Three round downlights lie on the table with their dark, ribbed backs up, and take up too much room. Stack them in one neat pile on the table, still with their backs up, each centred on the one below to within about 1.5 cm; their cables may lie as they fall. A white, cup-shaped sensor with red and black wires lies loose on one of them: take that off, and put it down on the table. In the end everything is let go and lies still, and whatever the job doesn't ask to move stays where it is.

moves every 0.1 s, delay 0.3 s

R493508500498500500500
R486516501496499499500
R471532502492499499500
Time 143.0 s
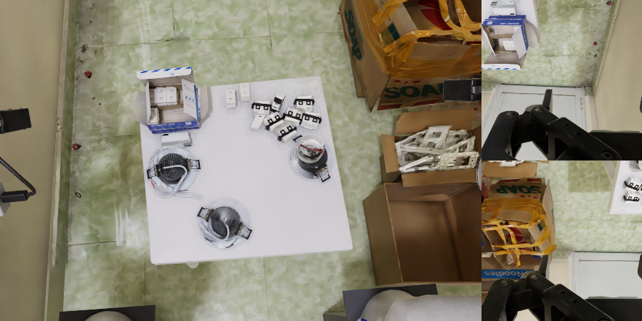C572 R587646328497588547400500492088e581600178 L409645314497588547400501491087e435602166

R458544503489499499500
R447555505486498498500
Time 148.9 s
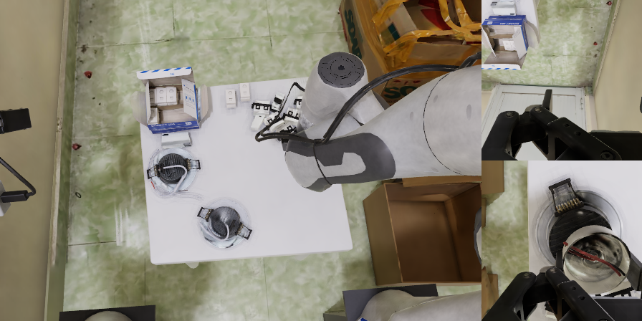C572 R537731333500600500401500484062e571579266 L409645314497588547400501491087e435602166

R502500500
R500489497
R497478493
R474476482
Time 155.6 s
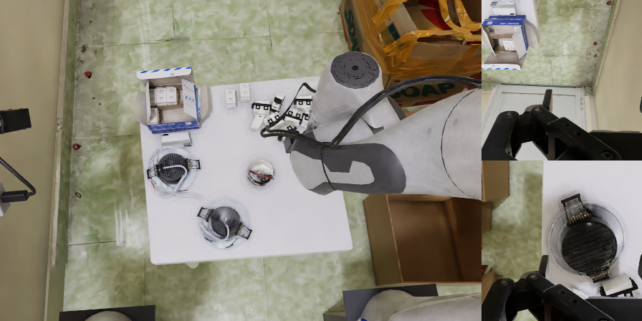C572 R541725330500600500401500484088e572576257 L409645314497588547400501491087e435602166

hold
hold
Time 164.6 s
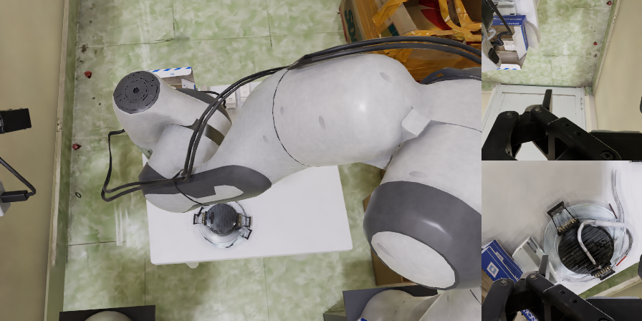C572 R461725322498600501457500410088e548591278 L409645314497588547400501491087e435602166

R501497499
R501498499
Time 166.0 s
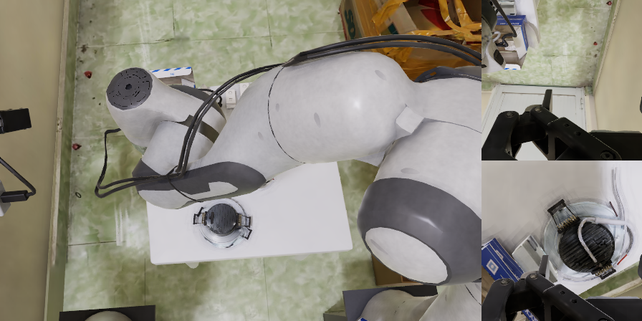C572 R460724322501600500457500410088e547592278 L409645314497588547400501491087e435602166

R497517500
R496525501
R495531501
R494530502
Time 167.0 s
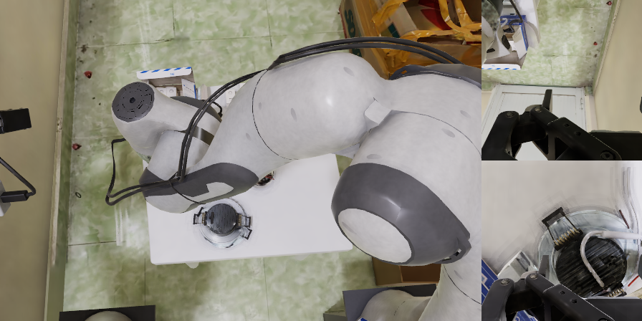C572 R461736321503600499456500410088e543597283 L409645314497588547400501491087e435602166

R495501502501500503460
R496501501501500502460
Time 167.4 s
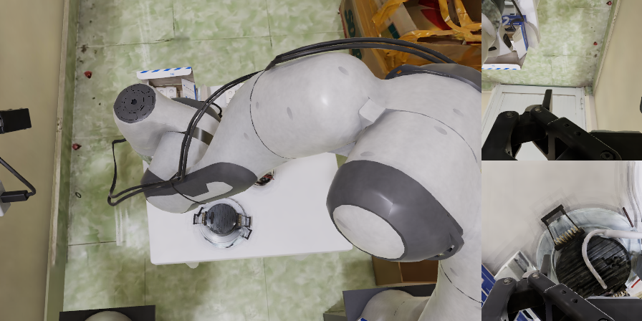C572 R460737322502600499456500410081e542598284 L409645314497588547400501491087e435602166

R498502500500500502460
R498502500500500502460
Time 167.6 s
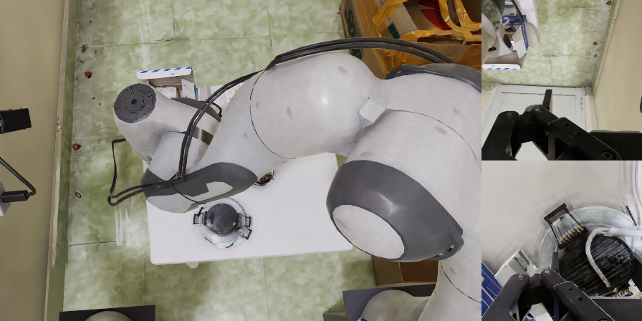C572 R460737322501600499456500410069e542598284 L409645314497588547400501491087e435602166

R498502500
R498502500
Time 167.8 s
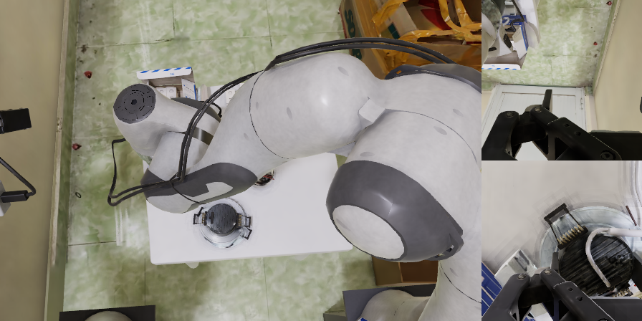C572 R460737322501600499456500410069e542598284 L409645314497588547400501491087e435602166

R498502500
R499502500
R502489496
R506477491
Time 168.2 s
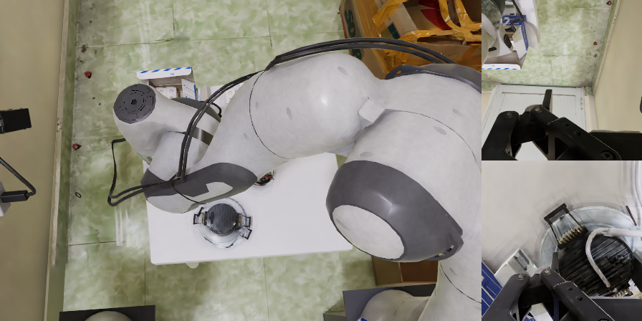C572 R460737322501600499456500410069e542598284 L409645314497588547400501491087e435602166

R513452486
R519429480
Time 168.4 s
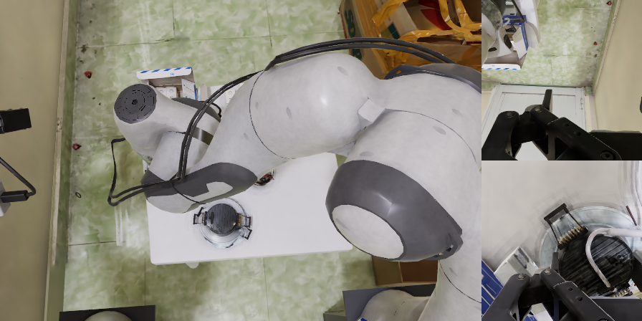C572 R459737322500600500456500410069e542599284 L409645314497588547400501491087e435602166

R542432463
R564445447500498497490
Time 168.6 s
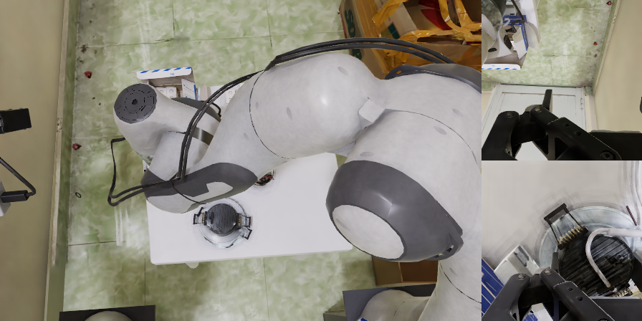C572 R458736322499600500456500410069e543598283 L409645314497588547400501491087e435602166

R580467436500498496490
R587483432501498496490
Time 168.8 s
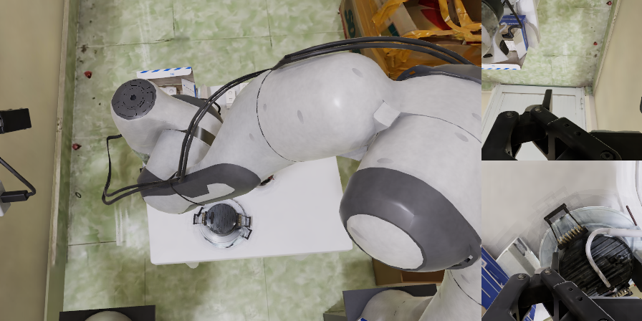C572 R458729321497600500455498411069e546594280 L409645314497588547400501491087e435602166

R579492441501498498490
R571497451
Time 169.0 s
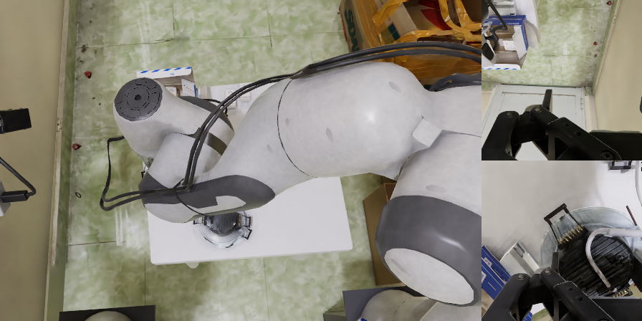C572 R463721314497600499455498411069e551587272 L409645314497588547400501491087e435602166

R555500467
R541503479503499499490
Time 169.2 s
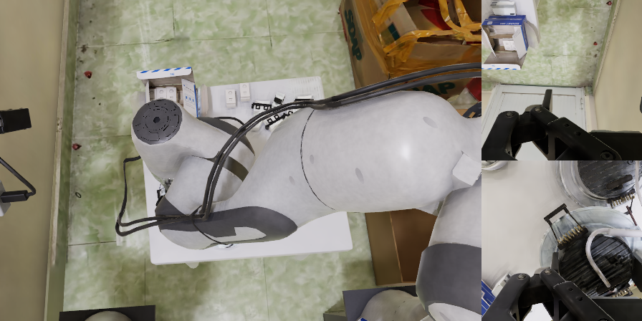C572 R473720303499600498456498410069e555582264 L409645314497588547400501491087e435602166

R527501490
R516498495
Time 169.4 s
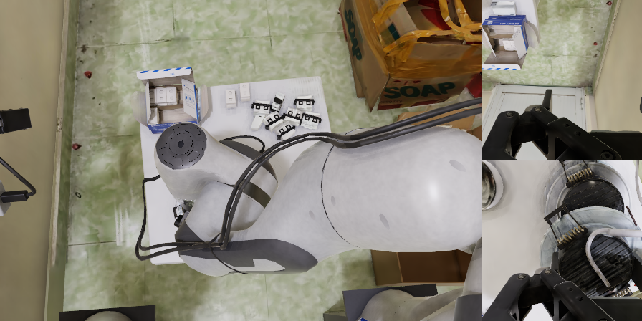C572 R481721296500600497456498410069e559578257 L409645314497588547400501491087e435602166

R510495498
R507494499
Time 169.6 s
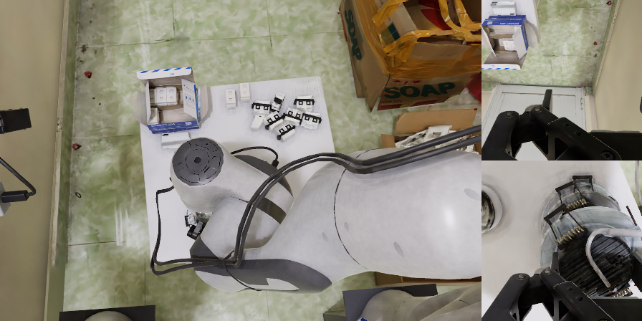C572 R486722292500600499456499410069e560577253 L409645314497588547400501491087e435602166

R507493500
R507493499
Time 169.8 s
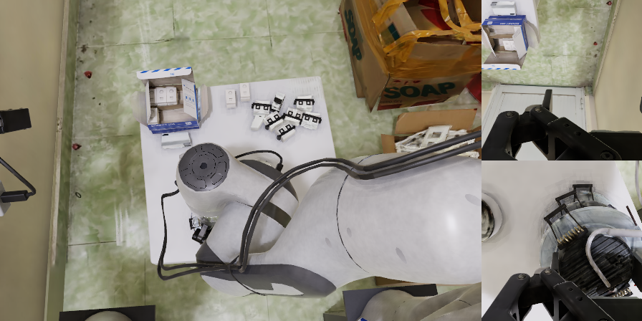C572 R487723292500600499456499410069e561577252 L409645314497588547400501491087e435602166

R507493499
R507493499
R507493499
R507493499
R507494499
R506495499
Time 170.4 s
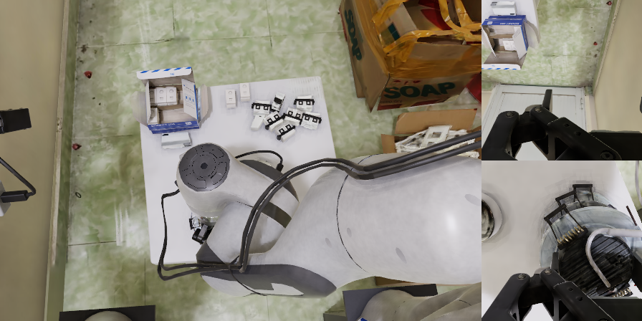C572 R487723292500600499456499410069e561577252 L409645314497588547400501491087e435602166

R505497500
R503499500
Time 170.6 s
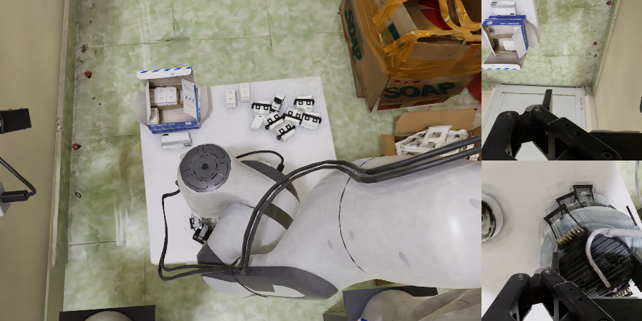C572 R488723292500600500456500410069e561577251 L409645314497588547400501491087e435602166

R502500500
hold
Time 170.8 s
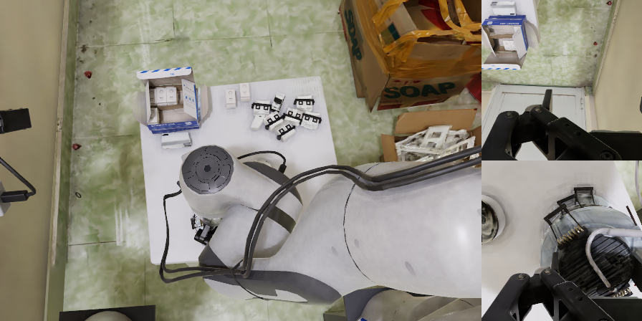C572 R489722291500600500456500410069e562576250 L409645314497588547400501491087e435602166

hold
hold
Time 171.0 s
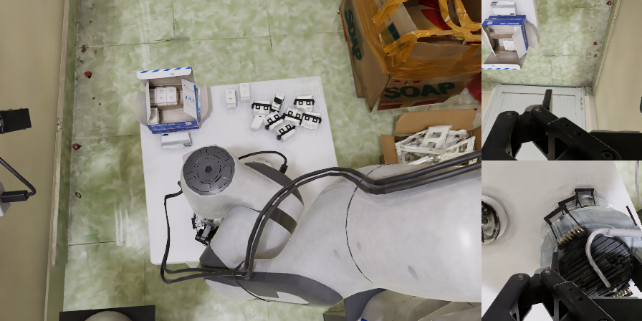C572 R489722292500600501456501410069e562576249 L409645314497588547400501491087e435602166

R501505499
R501510499
R500509499499500500519
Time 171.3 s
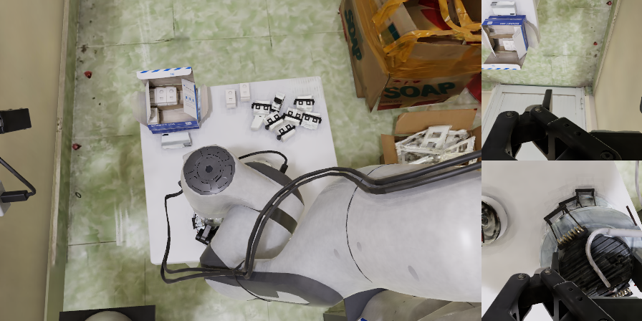C572 R489722292500600501456501410069e562576249 L409645314497588547400501491087e435602166

R499508500499500500519
R497507501500500501519
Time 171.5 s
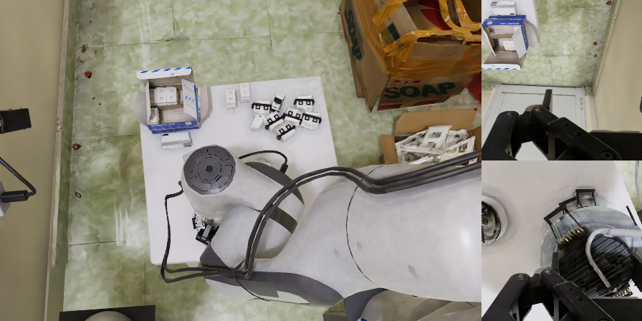C572 R489722292500600500456501410069e562576249 L409645314497588547400501491087e435602166

R496507501500500501512
R496507500
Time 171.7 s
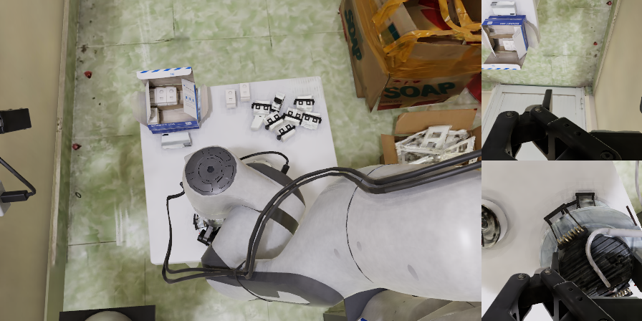C572 R490722291501600500456500410072e562576249 L409645314497588547400501491087e435602166

R497507500
R497507500
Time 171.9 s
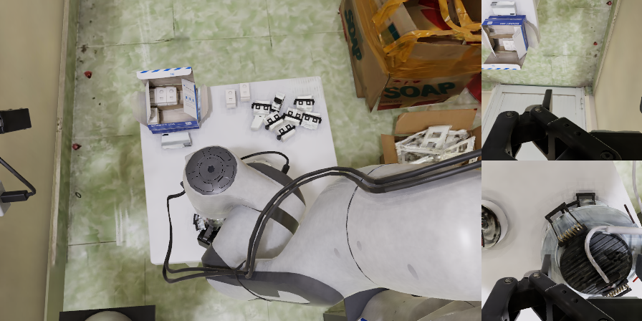C572 R490722291500600500456500410086e562576249 L409645314497588547400501491087e435602166

R497507500
R497507500
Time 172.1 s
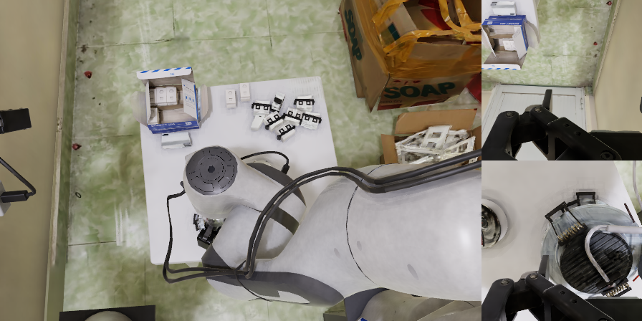C572 R490722291500600500456500410088e562576249 L409645314497588547400501491087e435602166

R497507500
R497506500
R498505500
R498491501
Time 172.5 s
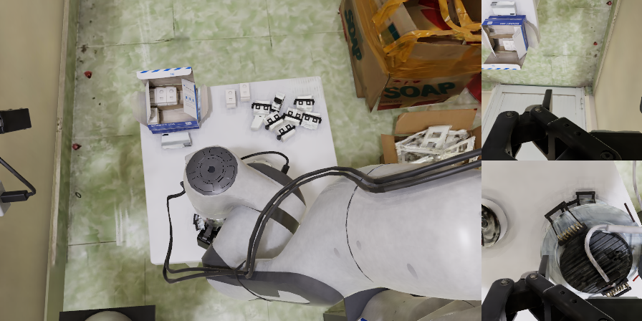C572 R490723291500600500456500410088e562576250 L409645314497588547400501491087e435602166

R498478501
R498455501
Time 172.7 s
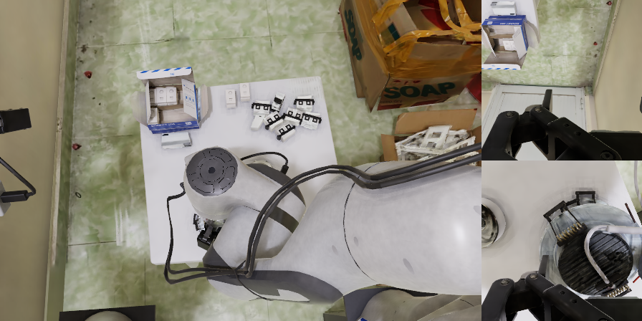C572 R490724291500600500457500410088e562576251 L409645314497588547400501491087e435602166

R500436501
R501428500
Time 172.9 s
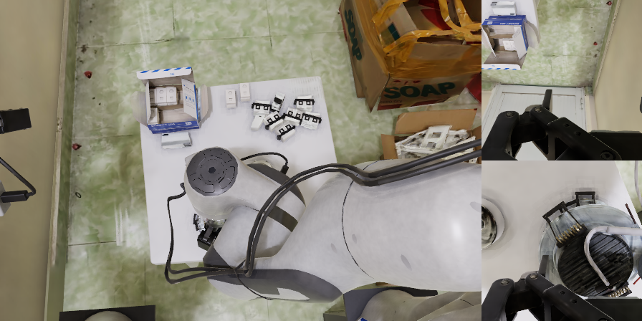C572 R489724291500600500457500410088e562576251 L409645314497588547400501491087e435602166

R501428497
R502441493
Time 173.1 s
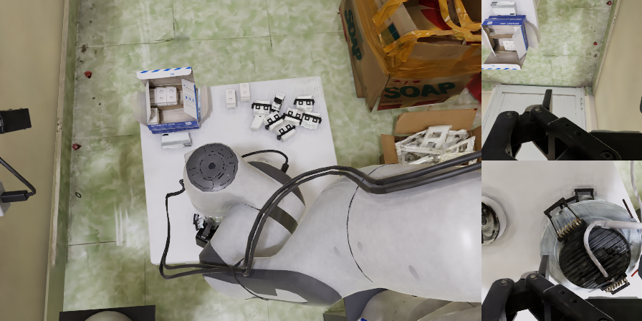C572 R489720292499600499456499410088e563576247 L409645314497588547400501491087e435602166

R502454492
R502470492
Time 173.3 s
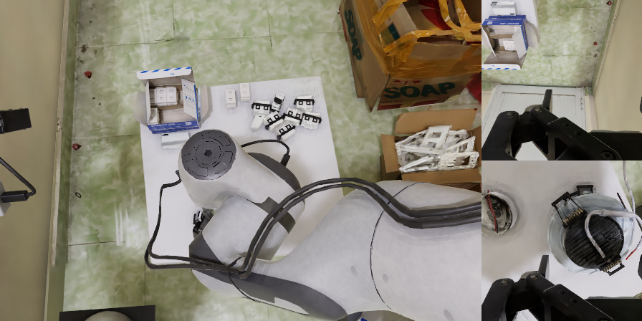C572 R489711293500600500455500410088e566574240 L409645314497588547400501491087e435602166

R501481493497499500500
R500488493496499500500
